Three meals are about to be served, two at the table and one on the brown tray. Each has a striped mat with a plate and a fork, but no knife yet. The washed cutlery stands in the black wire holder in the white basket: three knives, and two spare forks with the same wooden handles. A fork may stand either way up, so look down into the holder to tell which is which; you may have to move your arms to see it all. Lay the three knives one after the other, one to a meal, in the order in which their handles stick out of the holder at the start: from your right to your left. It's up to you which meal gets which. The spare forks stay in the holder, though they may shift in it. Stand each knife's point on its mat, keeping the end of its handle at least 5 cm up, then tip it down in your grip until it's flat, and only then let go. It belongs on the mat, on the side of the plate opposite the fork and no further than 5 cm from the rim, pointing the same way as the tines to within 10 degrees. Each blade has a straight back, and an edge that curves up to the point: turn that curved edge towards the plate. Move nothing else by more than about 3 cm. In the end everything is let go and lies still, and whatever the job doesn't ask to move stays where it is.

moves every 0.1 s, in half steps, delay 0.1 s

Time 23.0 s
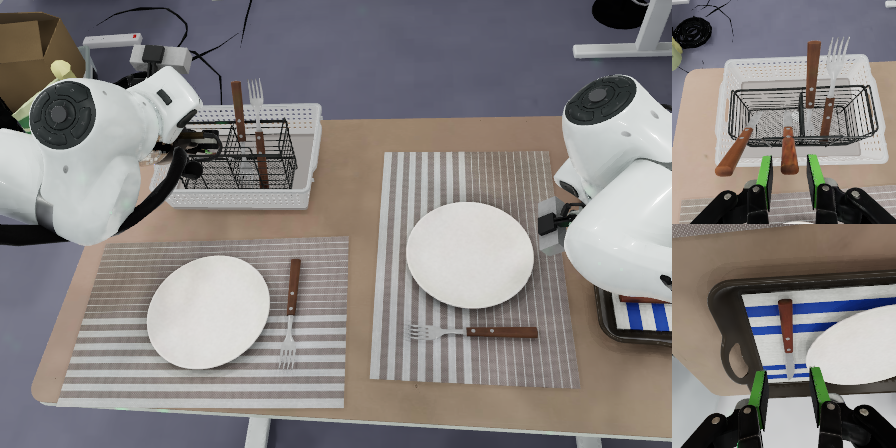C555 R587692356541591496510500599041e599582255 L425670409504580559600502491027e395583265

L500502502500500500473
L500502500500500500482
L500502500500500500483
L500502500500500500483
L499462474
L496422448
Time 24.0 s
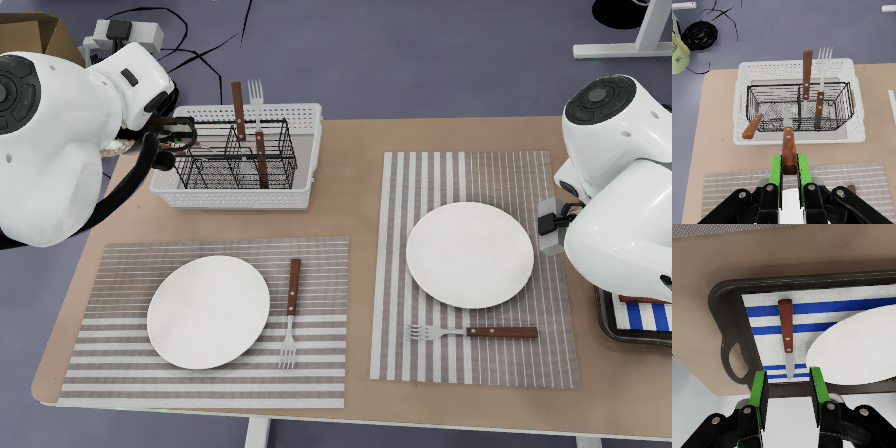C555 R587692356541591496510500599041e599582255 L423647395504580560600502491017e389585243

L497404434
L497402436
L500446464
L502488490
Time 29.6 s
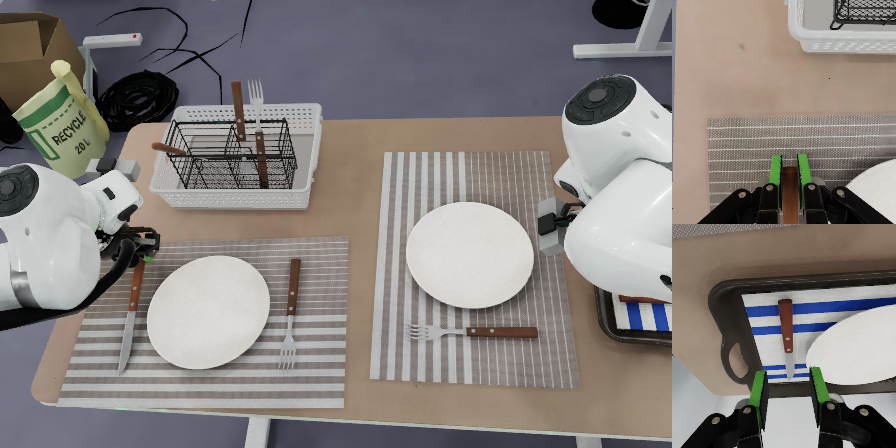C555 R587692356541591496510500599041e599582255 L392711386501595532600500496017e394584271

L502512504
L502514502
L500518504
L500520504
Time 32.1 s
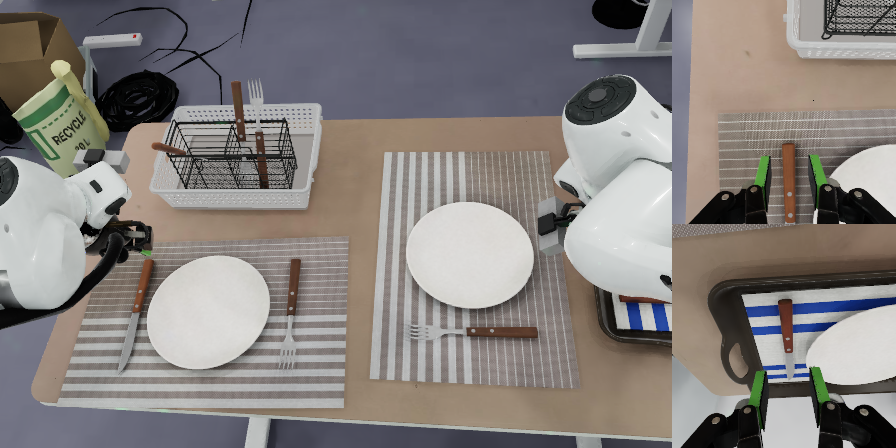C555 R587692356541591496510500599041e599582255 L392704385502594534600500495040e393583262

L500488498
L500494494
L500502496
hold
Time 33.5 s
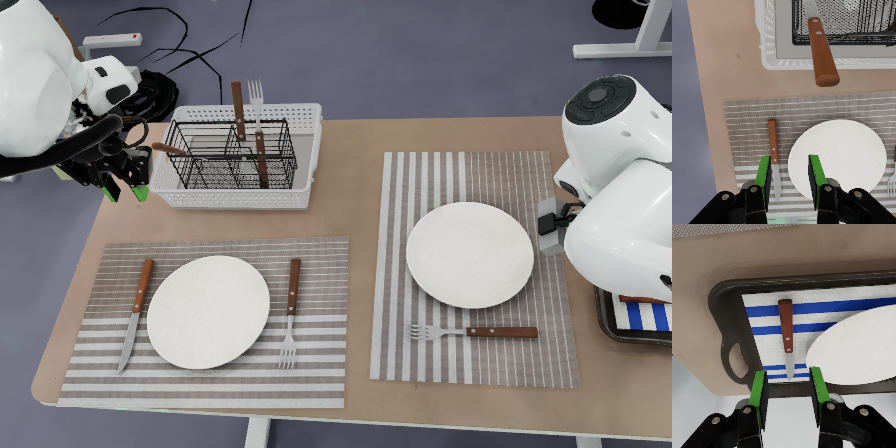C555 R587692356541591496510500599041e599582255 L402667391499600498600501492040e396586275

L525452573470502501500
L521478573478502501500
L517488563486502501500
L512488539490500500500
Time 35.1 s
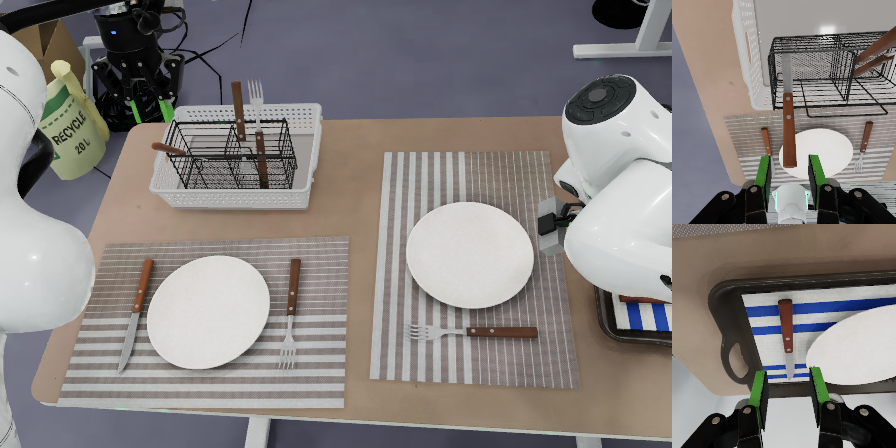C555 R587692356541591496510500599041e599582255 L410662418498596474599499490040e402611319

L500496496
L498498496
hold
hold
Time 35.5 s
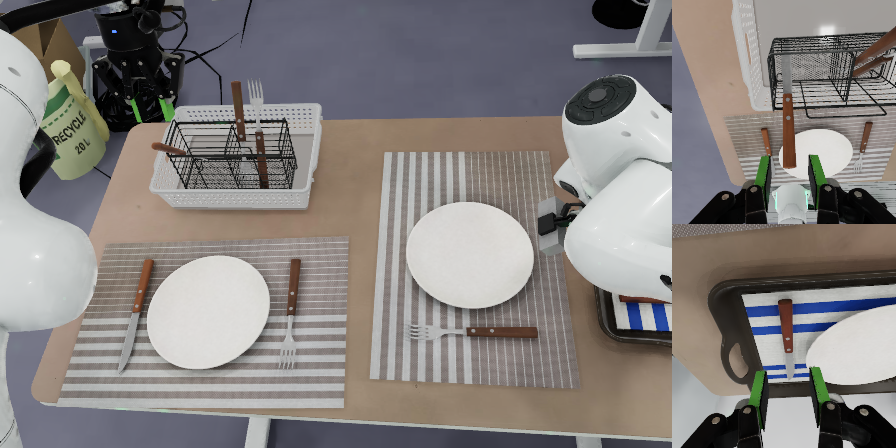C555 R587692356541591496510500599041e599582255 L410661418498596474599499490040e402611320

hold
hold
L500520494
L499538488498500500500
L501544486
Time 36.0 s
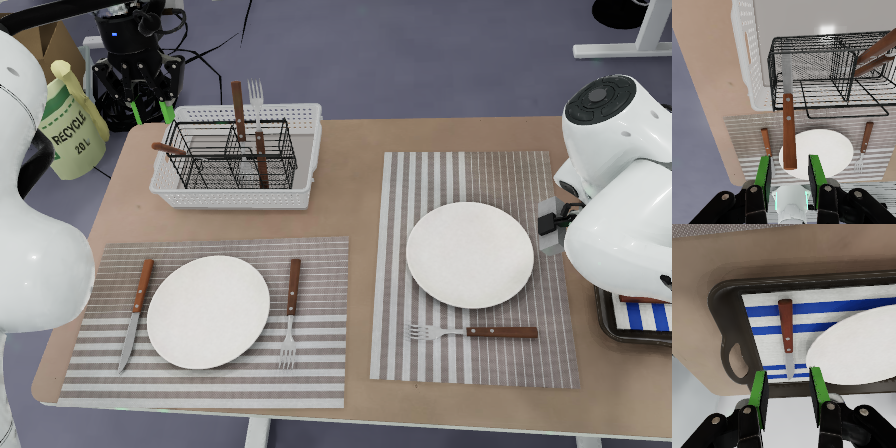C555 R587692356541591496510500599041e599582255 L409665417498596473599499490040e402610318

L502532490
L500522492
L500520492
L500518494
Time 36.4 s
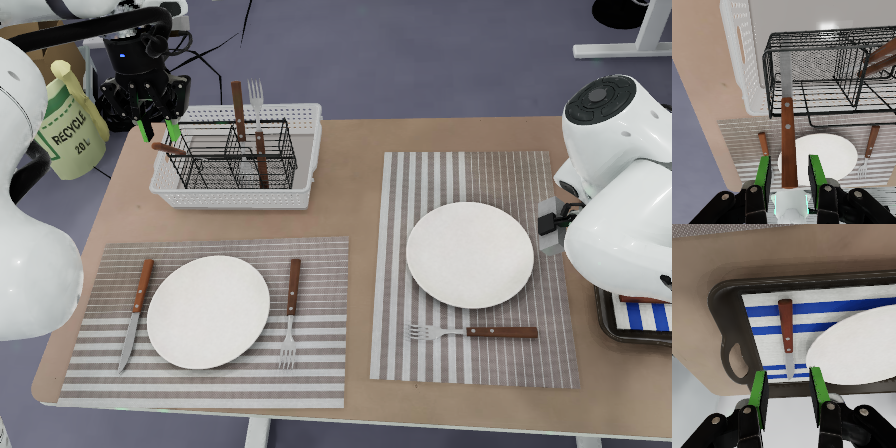C555 R587692356541591496510500599041e599582255 L410671415498596473599499490040e401606315

L500514496
L500512496
L498514496
L498512496
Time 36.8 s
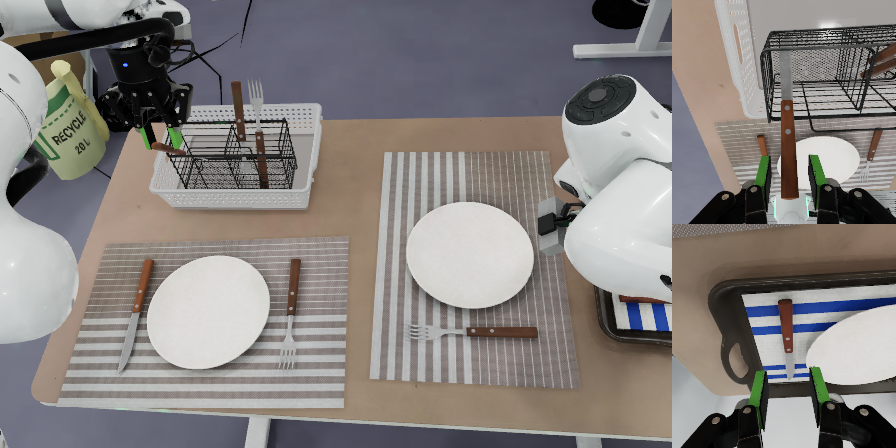C555 R587692356541591496510500599041e599582255 L410673414498596473599499490040e401605314

L500508498500502502460
L500502500500502502460
L500500500500500502464
L498500500500500500473
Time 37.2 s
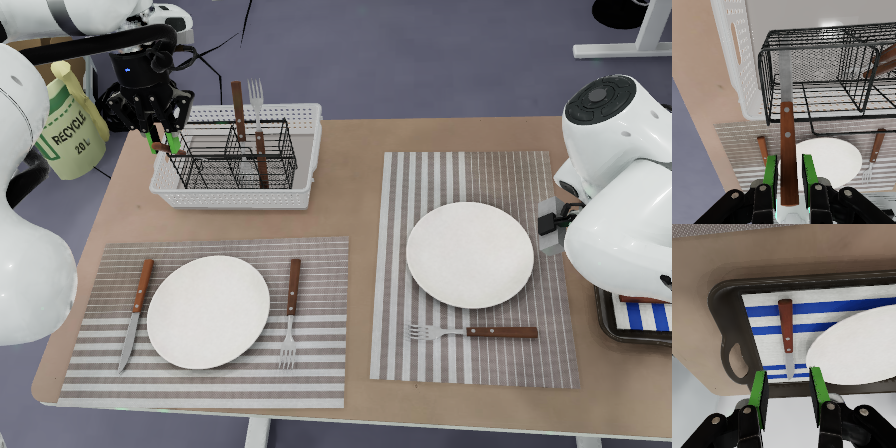C555 R587692356541591496510500599041e599582255 L410675414497596473599499489022e402605314

L498500500500500500483
L498500500500500500484
L500500500500500500484
L500500500500500500484
L497462474
L494422448
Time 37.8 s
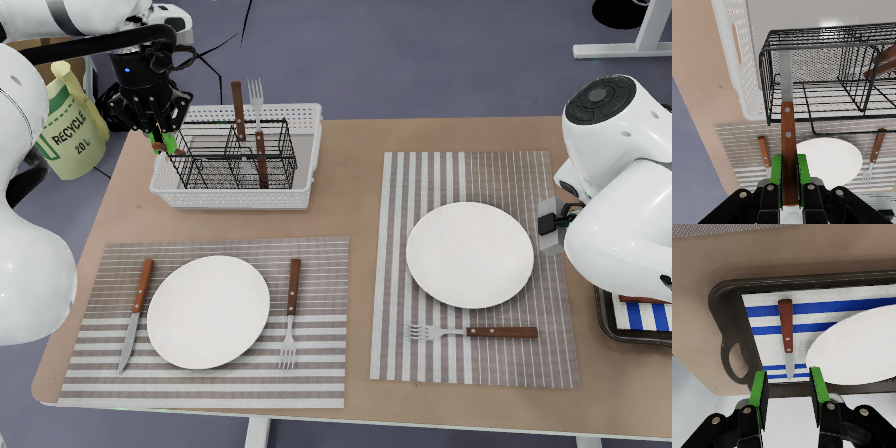C555 R587692356541591496510500599041e599582255 L409674413498596473599499489016e401603311

L493392428
L491398432
L493414438
L493412440
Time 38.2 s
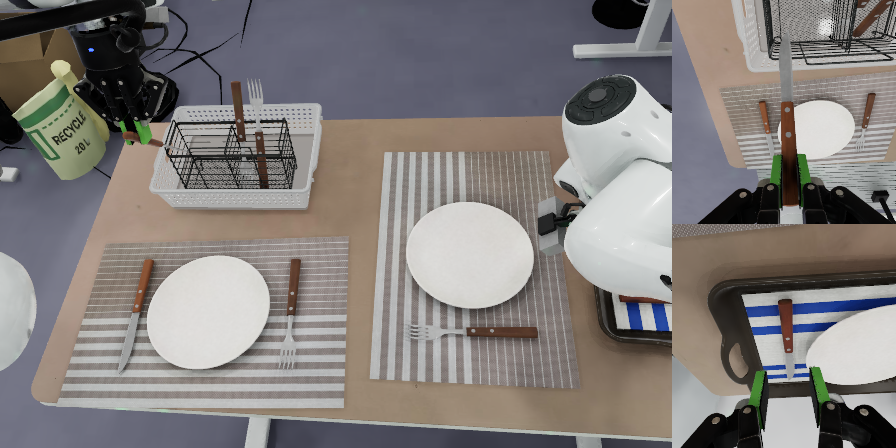C555 R587692356541591496510500599041e599582255 L408652399498596473599499489016e400595300

L493402438
L491402440
L494446468
L498486492
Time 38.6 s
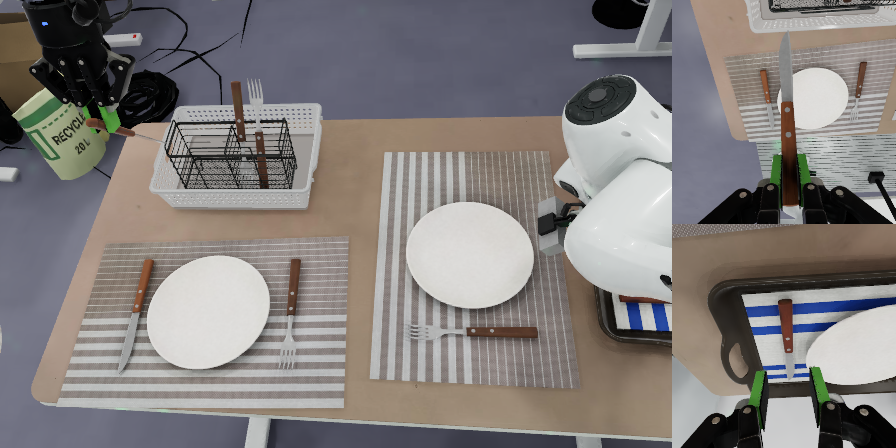C555 R587692356541591496510500599041e599582255 L406633387498596473599499489016e399591293

L500512506
L500504504
L500492498
L500496496
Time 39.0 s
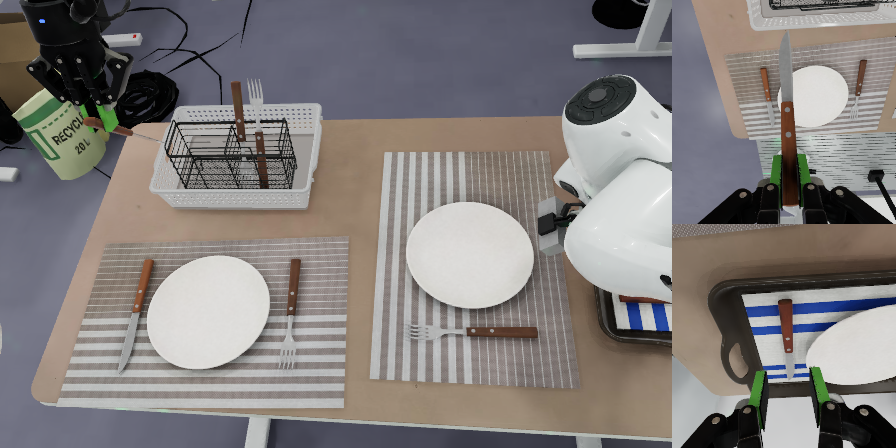C555 R587692356541591496510500599041e599582255 L407634388498596473599499489016e399591293

L500504500
L500504502
hold
hold
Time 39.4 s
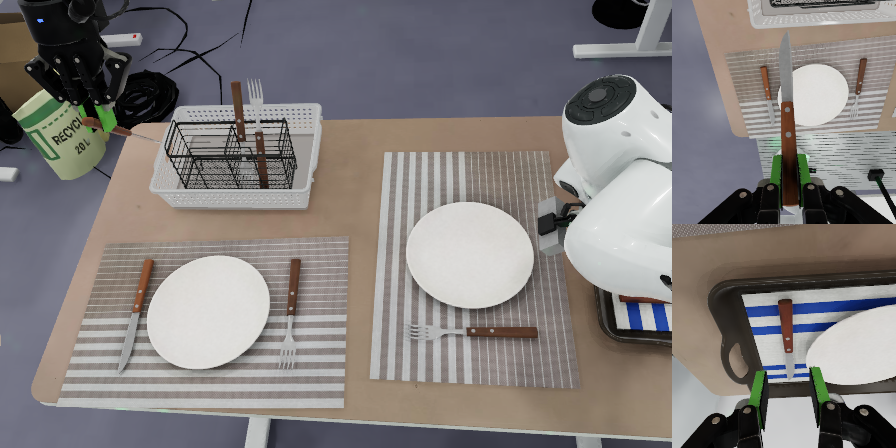C555 R587692356541591496510500599041e599582255 L407635388498596473599499489016e399590292

hold
L530502499502488500490
L560504497504476500490
L574506492504474500490
L566506493504476500490
L566504497504476498490
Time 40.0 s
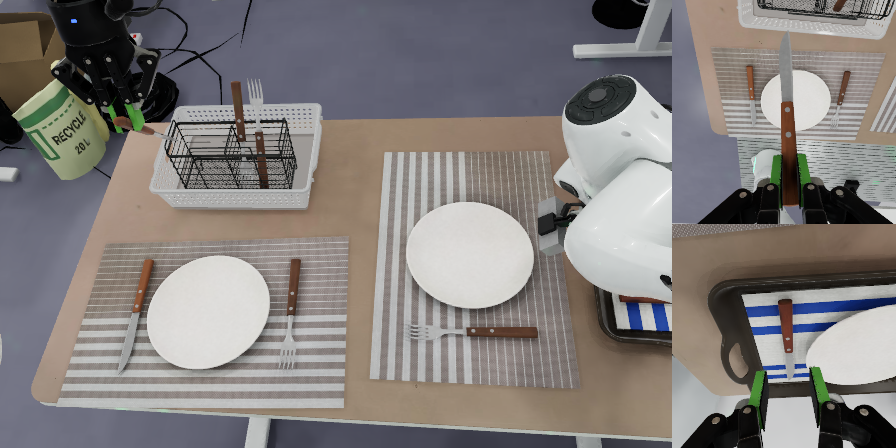C555 R587692356541591496510500599041e599582255 L418635388501597475600500504016e401590291

L574502498504476498490
L552502498502486498490
L548502498500486498490
L556500501500480498490
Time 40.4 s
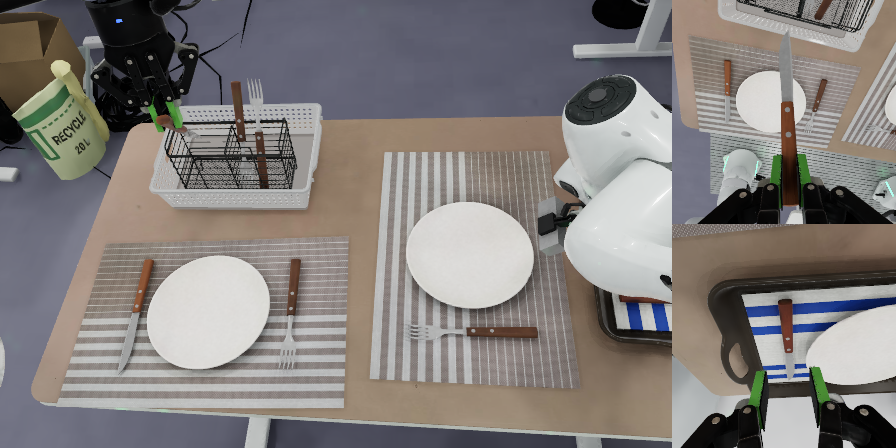C555 R587692356541591496510500599041e599582255 L431636387505597477598499520016e403590290

L578500502502478498490
L556500503502486498490
L548500504502486498490
L554500505500480498490
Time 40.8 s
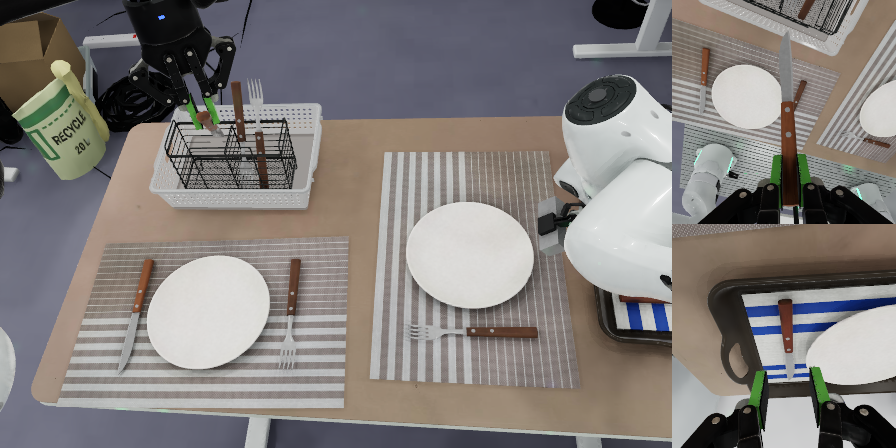C555 R587692356541591496510500599041e599582255 L443636388509597479595498533016e405590290

L578500504500480498490
L554502503500486498490
L548500508500486498490
L556498507500482498490
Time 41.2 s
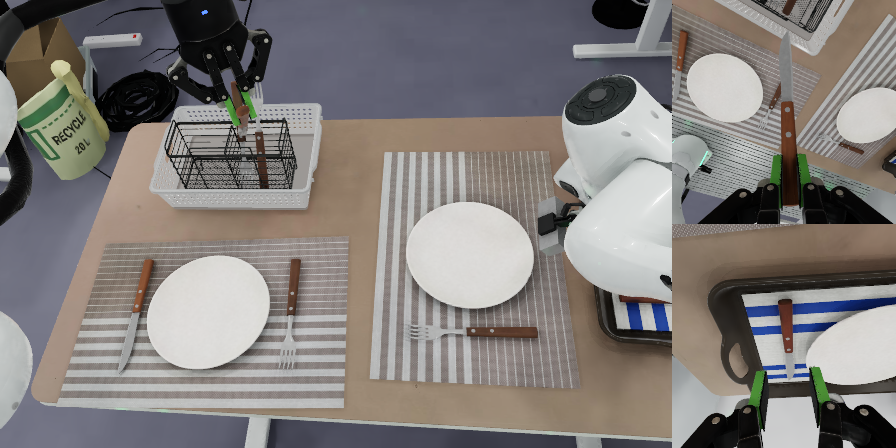C555 R587692356541591496510500599041e599582255 L455636389512597481590497544016e408592293

L578500508500480498490
L554502505500486498490
L546500508500486496490
L557500509500482496490
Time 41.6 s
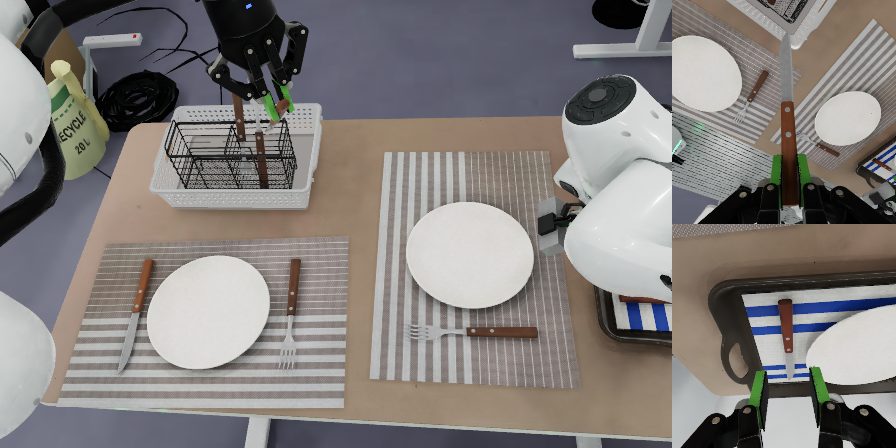C555 R587692356541591496510500599041e599582255 L466636390515597483584497553016e411593295

L579504510500480496490
L557504509500486498490
L547502512500486498490
L555502511498480496490
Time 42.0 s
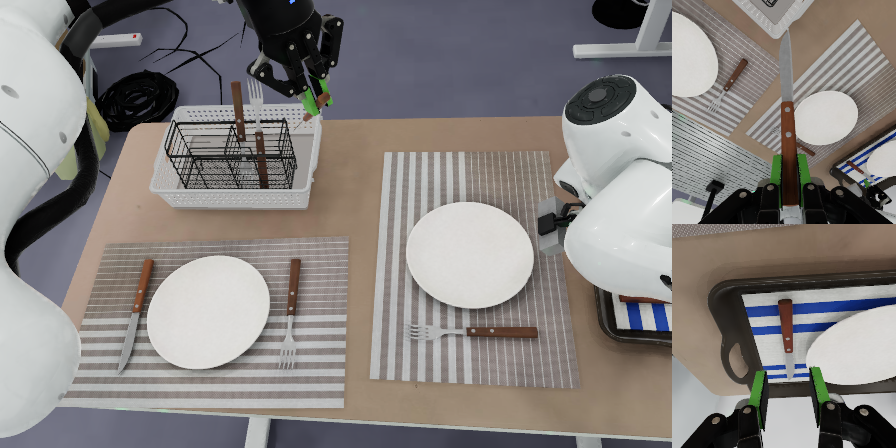C555 R587692356541591496510500599041e599582255 L479637392518597485577495563016e414596298

L577508512498478496490
L553508512498486498490
L545504514498486498490
L553504516498480496490
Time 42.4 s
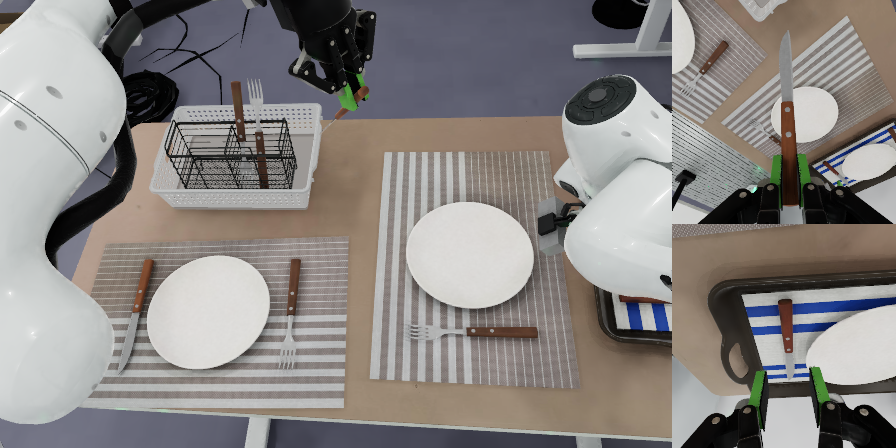C555 R587692356541591496510500599041e599582255 L491638395522597487567495574016e419601303

L575512516498478494490
L555512511500484496490
L545512514498484496490
L549514518496478496490
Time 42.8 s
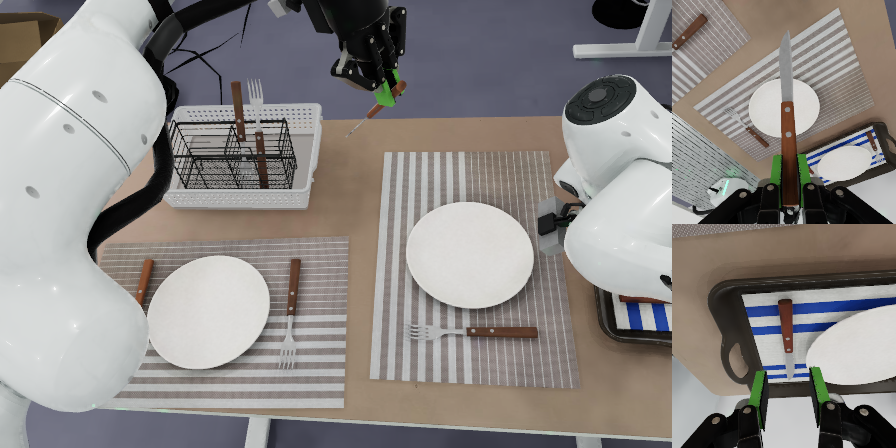C555 R587692356541591496510500599041e599582255 L503641397526596489556494583016e424606307

L569524523496474494490
L545518516498484496490
L533516516498484496490
L535522520496476496490
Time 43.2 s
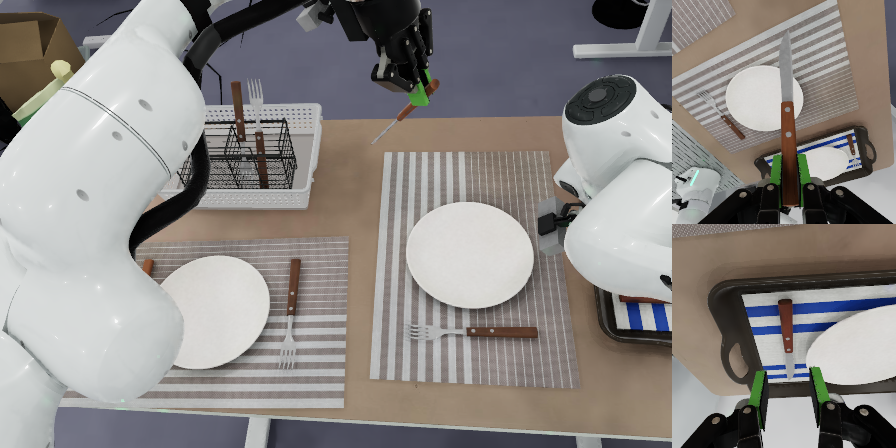C555 R587692356541591496510500599041e599582255 L512645401530595491545494589016e429611311

L551538524496476494490
L547550526496476494490
L529544529496474492490
L523542525496476492490
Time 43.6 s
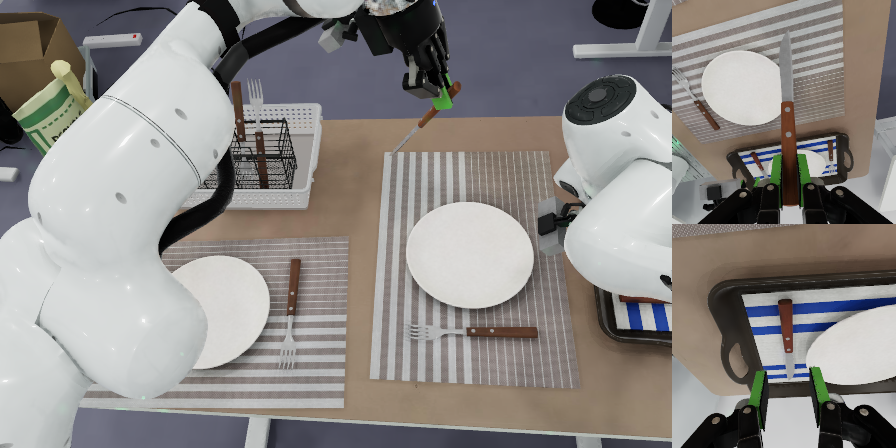C555 R587692356541591496510500599041e599582255 L521653405534594494528496596016e432615313

L517542517496482494490
L507534512496486496490
L501528512496488496490
L500524510498490496490
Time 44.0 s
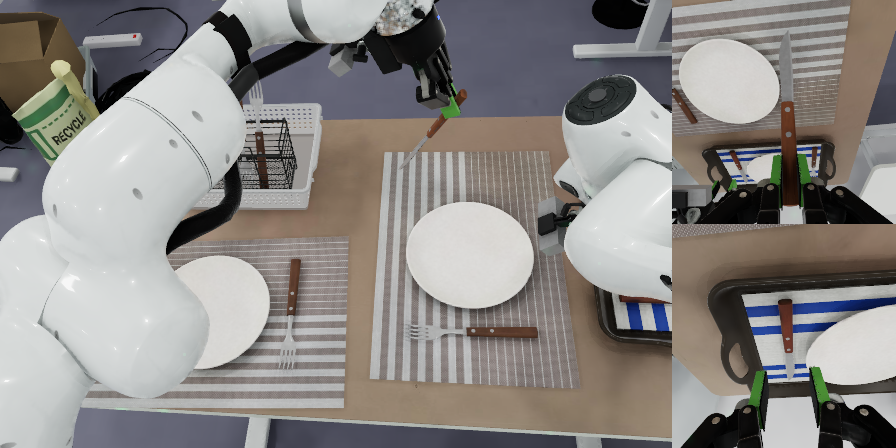C555 R587692356541591496510500599041e599582255 L524662410538592496514499599016e432616313

L500518506498492498490
L500512504498494498490
L500510504498494498490
L502512506498494496490
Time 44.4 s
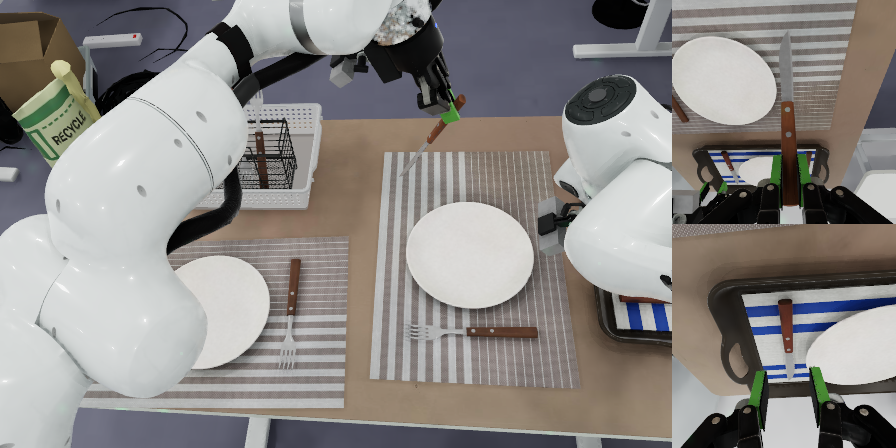C555 R587692356541591496510500599041e599582255 L524665411539592497509499600016e431615313

L502516504
L500512504498496498490
L498506504
hold
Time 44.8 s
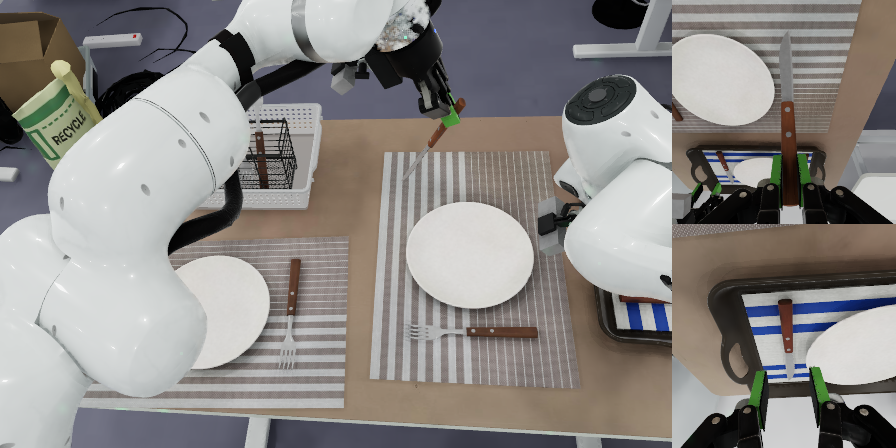C555 R587692356541591496510500599041e599582255 L524668411540592497507500600016e431615313

hold
hold
L502528502
L504560502
L506550502
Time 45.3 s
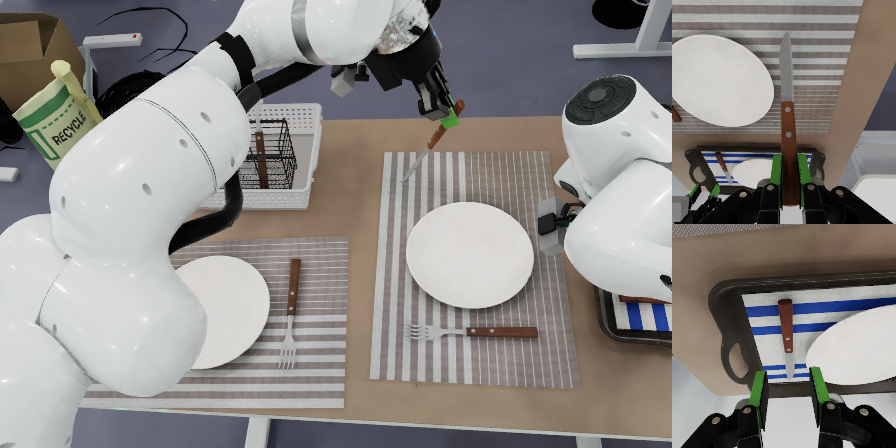C555 R587692356541591496510500599041e599582255 L524673412540592497506501600016e431616313

L506530500
L500516498
L508526498
L520524499
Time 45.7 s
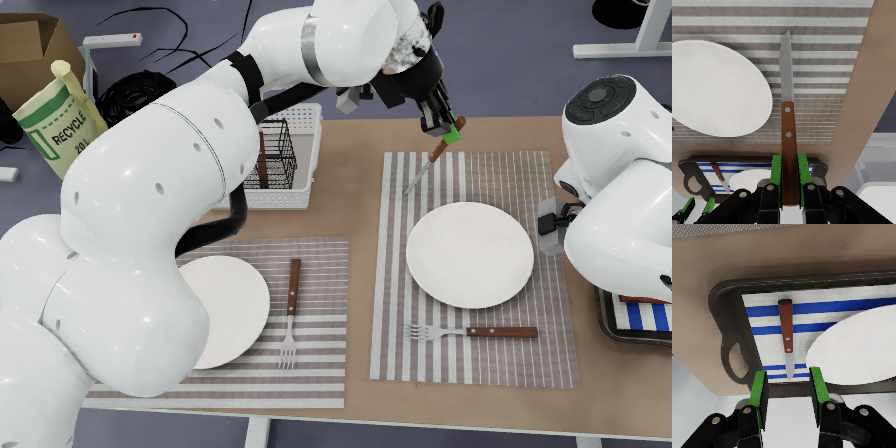C555 R587692356541591496510500599041e599582255 L525679412540591497506501600016e433617314

L536522496
L544530498
L550540500
L550546500
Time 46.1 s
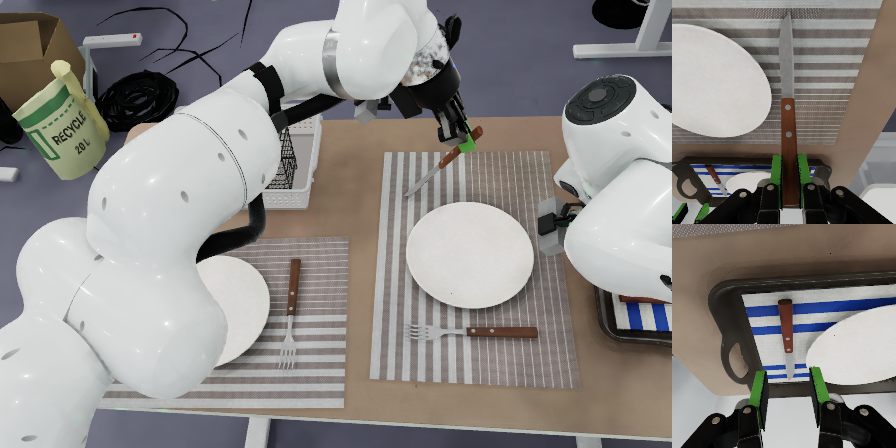C555 R587692356541591496510500599041e599582255 L534685411540591497507501600017e436622315

L546550500
L542552500
L536554500
L532556500
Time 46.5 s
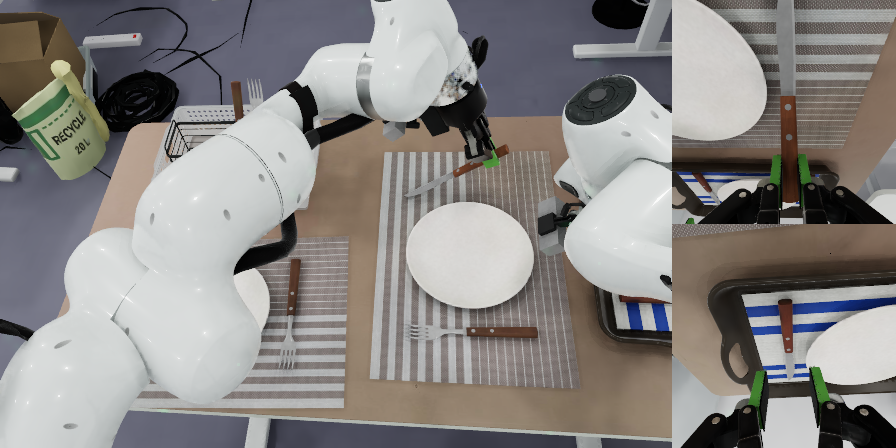C555 R587692356541591496510500599041e599582255 L543695410540591497507501600016e442632317

L528558501
L524558503
L514536503
L508528502
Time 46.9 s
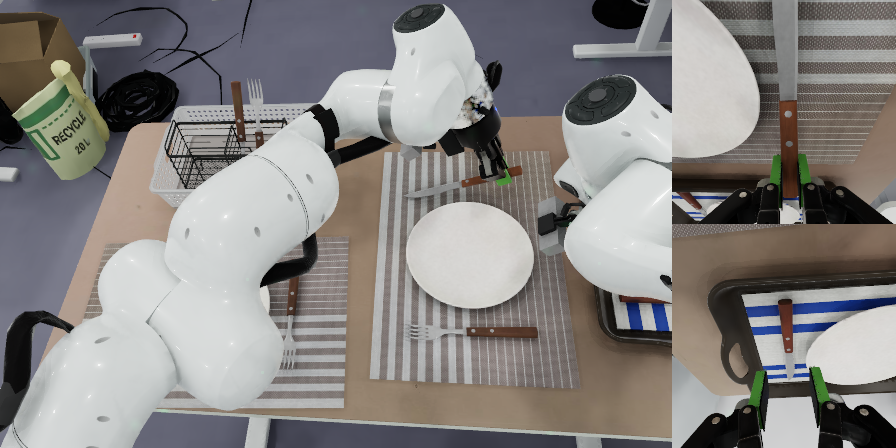C555 R587692356541591496510500599041e599582255 L547705410540591497507501600016e445639318

L504526500
L506534500
L506534502
L504516502
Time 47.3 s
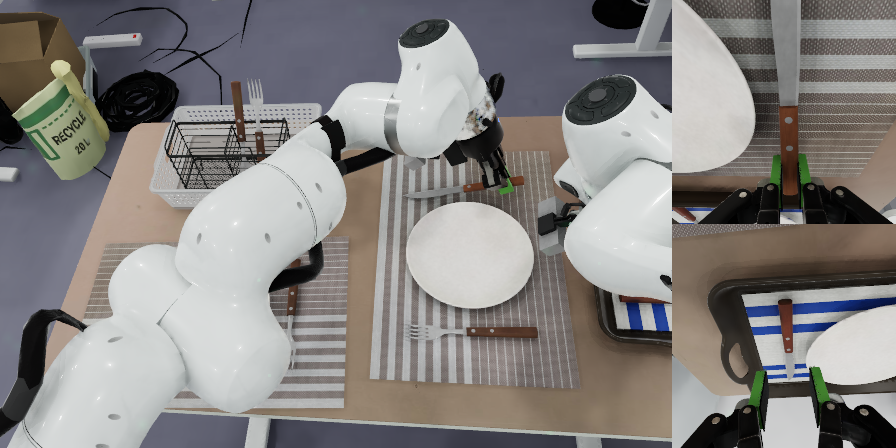C555 R587692356541591496510500599041e599582255 L549712410540592497506501600016e446642319

L502510502
L502512500
L502518500
L502518500
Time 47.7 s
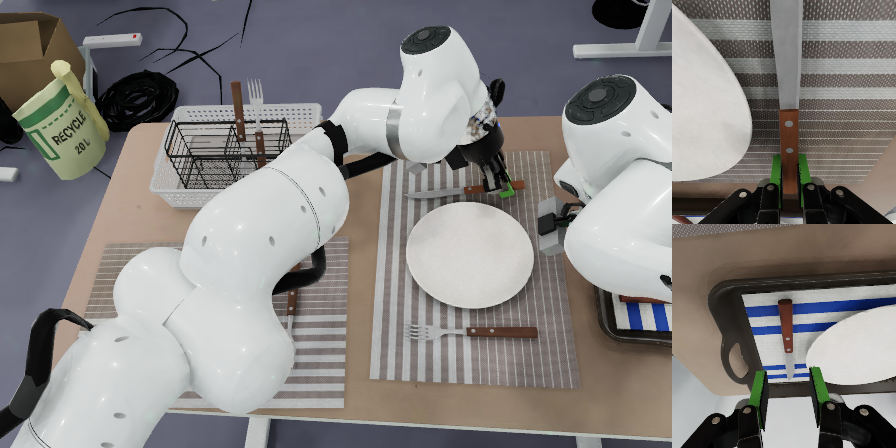C555 R587692356541591496510500599041e599582255 L549714410540592497506501600017e446644319

L502518500
L502514500
L502510500
hold
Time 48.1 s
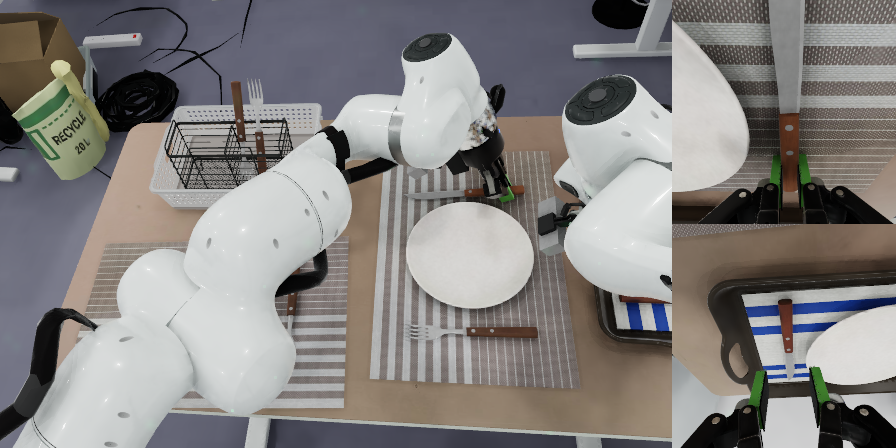C555 R587692356541591496510500599041e599582255 L549716410540592497506501600017e447645319

hold
hold
L500500500500500500523
L500498500500500500524
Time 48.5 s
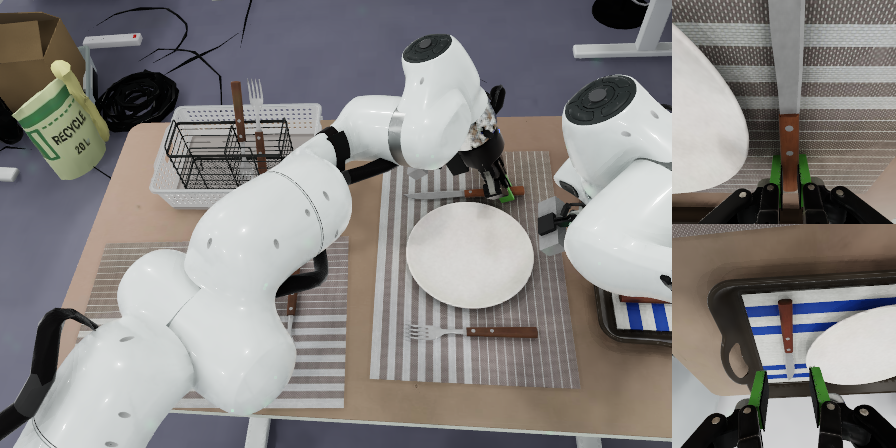C555 R587692356541591496510500599041e599582255 L549716410540592497506501600017e447645319

L498494500500500500524
L498492502500500500515
L488452501500500500506
L480414501
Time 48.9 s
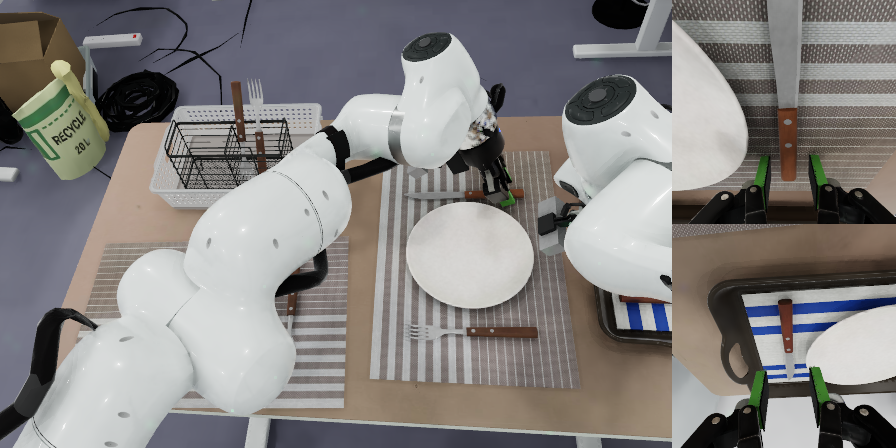C555 R587692356541591496510500599041e599582255 L550715411540591497506500600040e446644319

L472388497
L472396497
L486452499
L496490498
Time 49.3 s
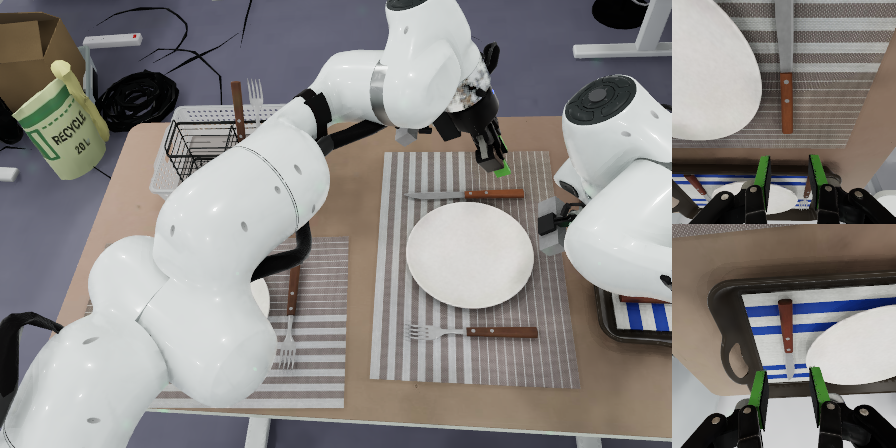C555 R587692356541591496510500599041e599582255 L545693411541591497507500600040e443636318

L500510500
hold
L498494500
L496498498
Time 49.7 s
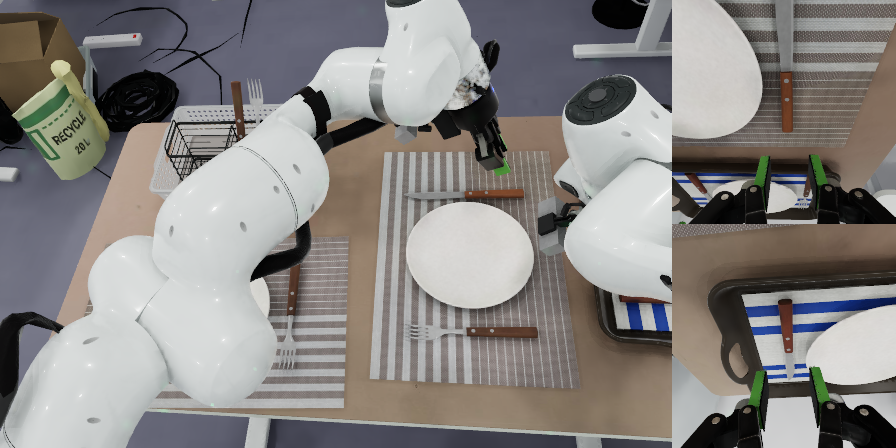C555 R587692356541591496510500599041e599582255 L545694411540591497507500600040e443636318

hold
hold
hold
hold
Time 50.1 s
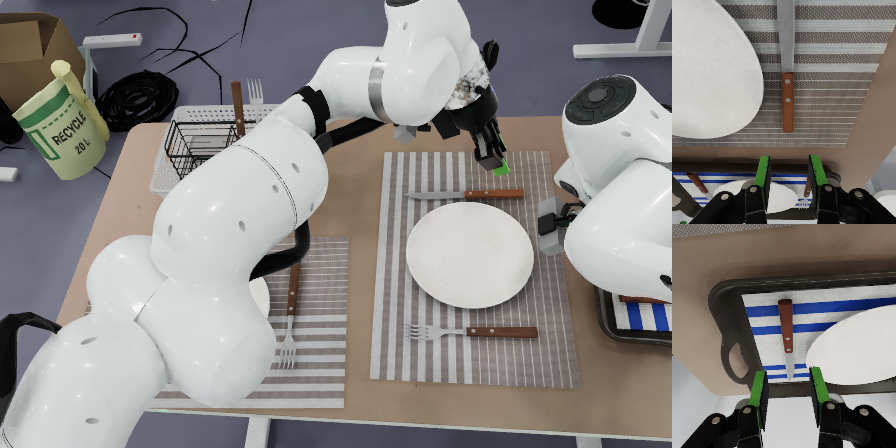C555 R587692356541591496510500599041e599582255 L545694411540591497506501600040e443635318

hold
hold
hold
hold
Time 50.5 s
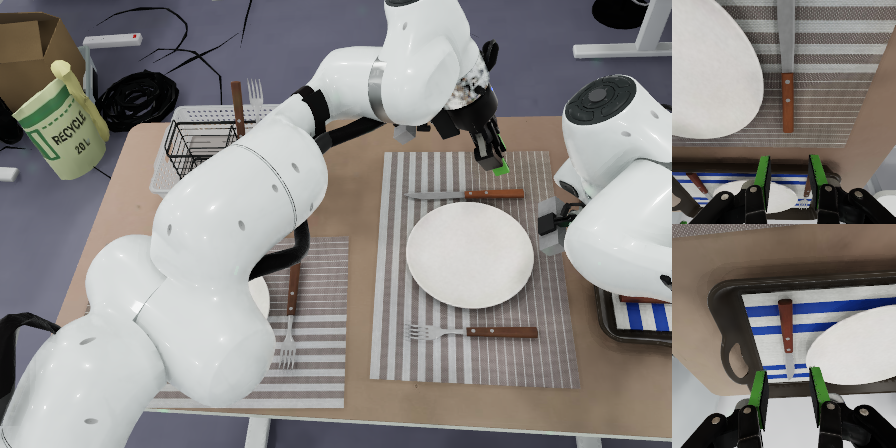C555 R587692356541591496510500599041e599582255 L545694411540592497506501600040e443635318

hold
hold
hold
hold
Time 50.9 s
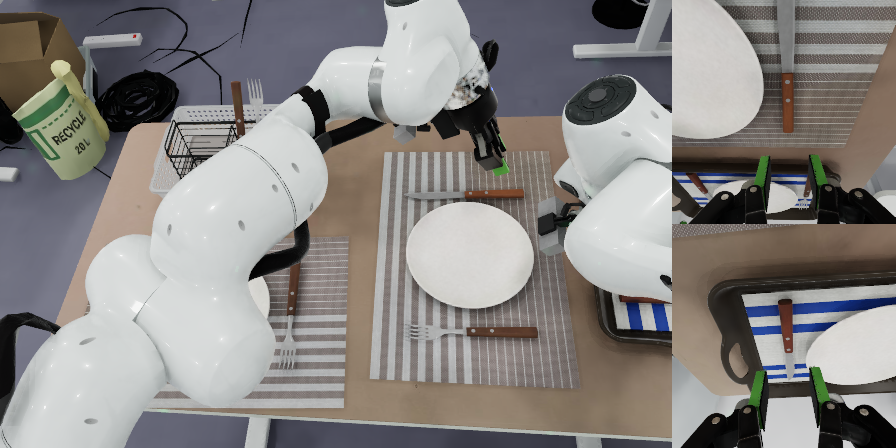C555 R587692356541591496510500599041e599582255 L545694411540592497506501600040e443635318

hold
hold
hold
hold
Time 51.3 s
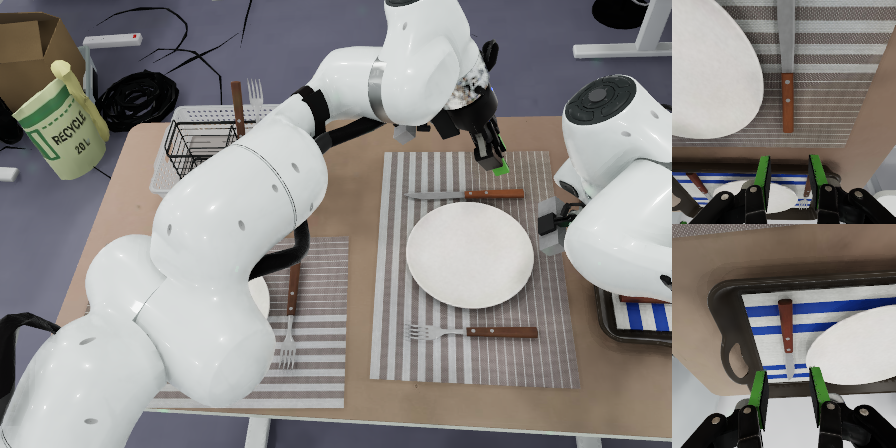C555 R587692356541591496510500599041e599582255 L545694411540592497506501600040e443635318

done
